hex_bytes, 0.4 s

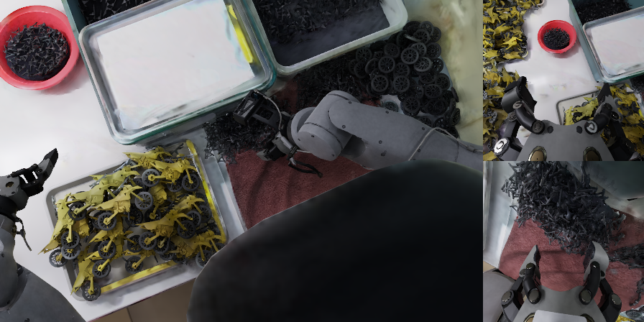R 68 916 187, -35 93 9, 57 14 81, 87. L -394 732 124, -10 56 82, 99 1 11, 121. Camera 944, 0 99 15, 100 0 0

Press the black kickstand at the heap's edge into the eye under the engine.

80D7FE79B7FE80280F46C800800800800800800000
